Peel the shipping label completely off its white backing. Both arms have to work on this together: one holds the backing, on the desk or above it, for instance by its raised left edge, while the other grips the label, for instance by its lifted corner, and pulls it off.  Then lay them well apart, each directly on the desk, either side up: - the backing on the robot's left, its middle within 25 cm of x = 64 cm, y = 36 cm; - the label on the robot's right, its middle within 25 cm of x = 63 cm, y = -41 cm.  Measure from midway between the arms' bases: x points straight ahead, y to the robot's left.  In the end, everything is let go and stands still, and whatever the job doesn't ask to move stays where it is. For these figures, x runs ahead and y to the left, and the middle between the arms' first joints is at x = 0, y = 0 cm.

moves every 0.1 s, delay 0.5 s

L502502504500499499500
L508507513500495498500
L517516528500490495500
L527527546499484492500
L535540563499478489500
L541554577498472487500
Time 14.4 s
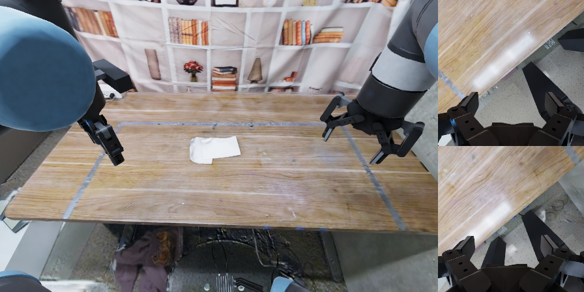C547 R566585320499600501575502433085 L441588322498600499574501432085

L543567587497468485500
L542579592496465483500
L531565572497473487500
L528572570496472486500
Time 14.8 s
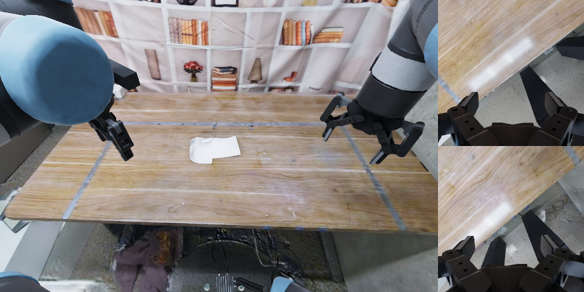C547 R566585320499600501575502433085 L444591327501600499578498438085

L524577567495472486500
L521585566495470485500
L518588562494470485500
L513584554494473486500
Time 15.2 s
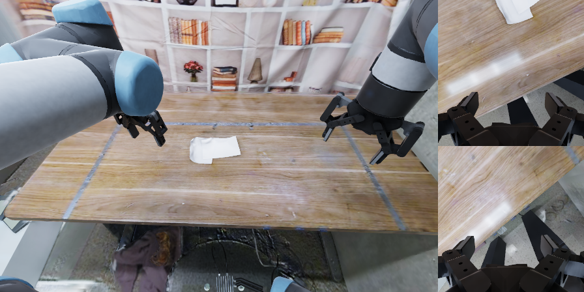C547 R566585320499600501575502433085 L454605347514599499590487459085

L509573542495477488500
L505556530496483491500
L503537518497489494500
L501522510498494496500
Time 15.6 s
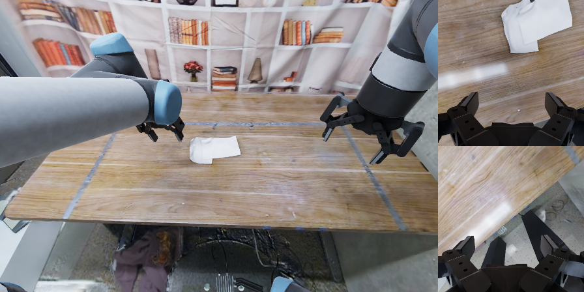C547 R566585320499600501575502433085 L461623364526597500595475482085

L500512505499497498500
L500507502
L500504501
L500503500
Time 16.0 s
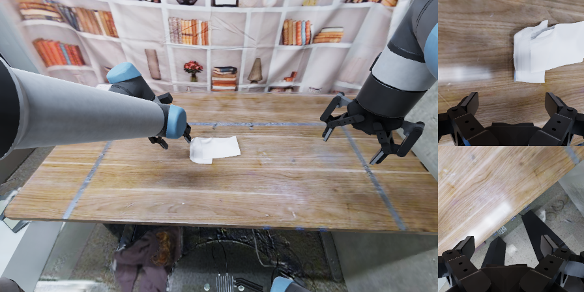C547 R566585320499600501575502433085 L463641375535594503594465502085

L500502499
hold
hold
hold
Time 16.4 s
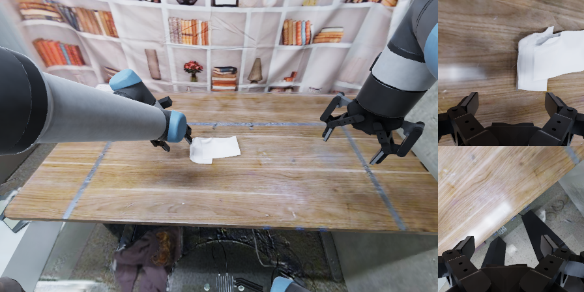C547 R566585320499600501575502433085 L464644377537593503593463505085

R499500503
R497500512500501502500
R493500527499502503500
R487501545498503505500
R479504565497505508500
R469511583496506509500
R458519598495507511500
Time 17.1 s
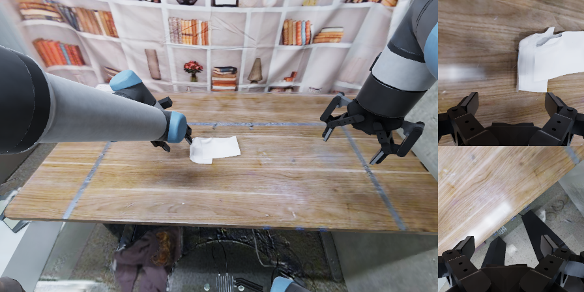C547 R566585320499600501575502433085 L464645377537593503592462506085

R445531610493509512500
R454528587494507509500
R443539591493507510500
R431551594491508510500
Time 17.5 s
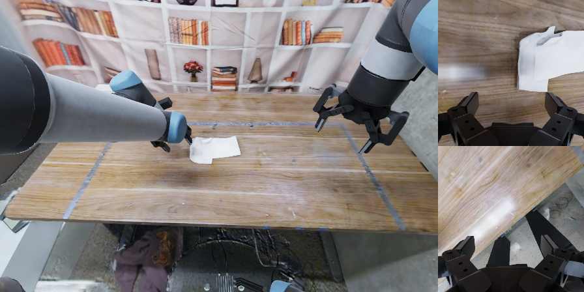C547 R563585329495600500573504432085 L464645377537593503593462506085

R442544574493506508500
R428557579491507508500
R416571578489508508500
R431559561491506506500
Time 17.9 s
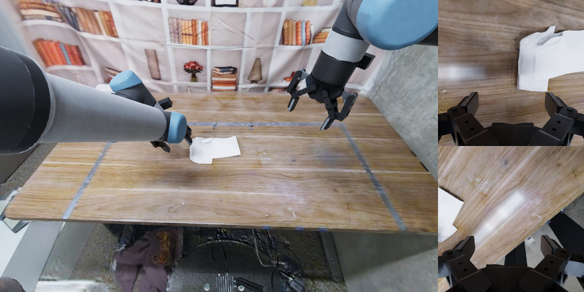C547 R553591352486599496568506427085 L464645377537593503593463506085

R419572561489507506500
R411582555488507505500
R428567542491506504500
R421575538490506504500
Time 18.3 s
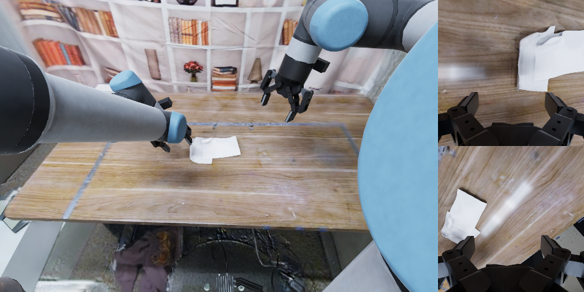C547 R538602372478597490563506423085 L464645377537593503593463506085

R421577531490506503500
R421578526490505503500
R428573519490505503500
R443558512492504502500
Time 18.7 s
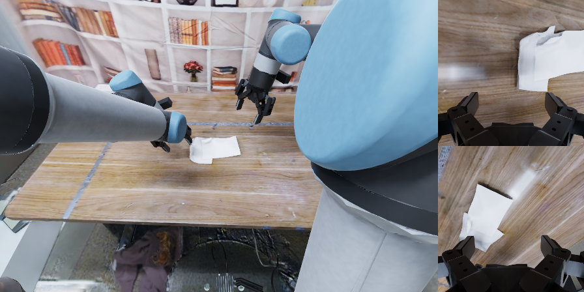C547 R519619387473595483558502419085 L464645377537593503593463506085

R462539507495502501500
R477523503497501501500
R488512502
R493506501
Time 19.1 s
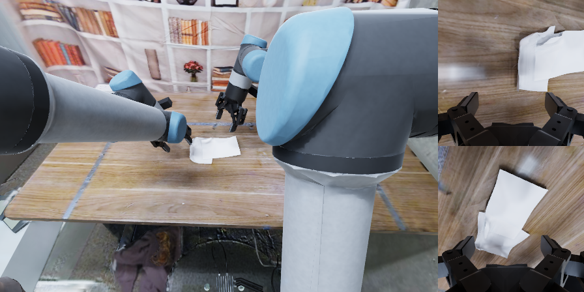C547 R501636396469592477554497416085 L464645377537593503593463506085

R496504501
R497502500
R498502500
hold
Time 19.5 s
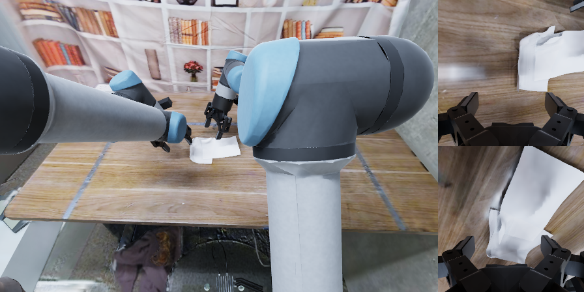C547 R491647398467591473552493415085 L464645377537593503593463506085

hold
hold
hold
hold
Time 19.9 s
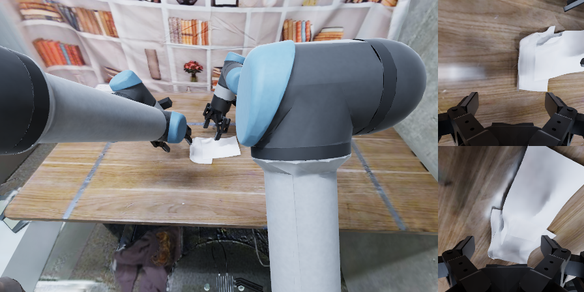C547 R489649398467590472552493415085 L464645377537593503593463506085

R499500499500500500460 L504504502500500500460
R497501498500501500460 L509507503500499500460
R495502498500501500460 L512510504500499500460
R494502497 L514512505
R495502497500500500460 L512511504499499500460
R496503497500500500466 L510512503499500500465
